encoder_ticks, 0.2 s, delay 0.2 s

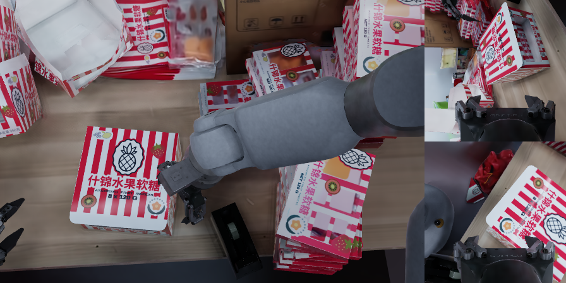R joints -128 -71 62 102 70 -12 -22, 448 -45 180, 9 34 -94, 97 17 15, 88. L joints 67 -27 -21 -101 31 -33 30, 524 230 224, 54 -66 -53, -34 41 -85, 84. Camera 148 -7 1191, 36 -15 -92, -40 -92 0
590,1241,2758,3208,2846,1907,1800,88,2816,1735,1812,894,2399,1676,2384,84

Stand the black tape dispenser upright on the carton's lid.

593,1239,2734,3161,2632,2069,1658,88,2816,1735,1812,894,2399,1676,2384,85
